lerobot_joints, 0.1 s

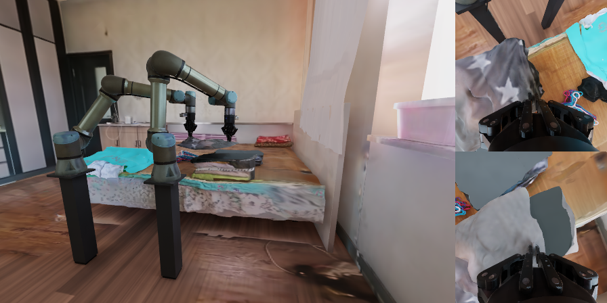R joints 43 -85 109 -113 -90 -200, 433 -562 275, -1 1 -100, -44 -90 -1, 9. L joints 32 -54 63 -97 -88 -32, 504 -242 294, 2 6 -100, 44 90 6, 9. Camera -887 -803 438, 97 18 -18, 19 -98 0
{"right_j1.pos": 43.3, "right_j2.pos": -85.3, "right_j3.pos": 108.9, "right_j4.pos": -112.8, "right_j5.pos": -89.8, "right_j6.pos": -199.9, "right_grip.pos": 11, "left_j1.pos": 31.6, "left_j2.pos": -54.2, "left_j3.pos": 63.0, "left_j4.pos": -97.3, "left_j5.pos": -87.8, "left_j6.pos": -31.6, "left_grip.pos": 11}

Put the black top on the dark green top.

{"right_j1.pos": 42.1, "right_j2.pos": -84.2, "right_j3.pos": 107.5, "right_j4.pos": -112.7, "right_j5.pos": -89.8, "right_j6.pos": -201.0, "right_grip.pos": 0, "left_j1.pos": 31.1, "left_j2.pos": -52.7, "left_j3.pos": 60.8, "left_j4.pos": -96.8, "left_j5.pos": -88.1, "left_j6.pos": -32.2, "left_grip.pos": 0}
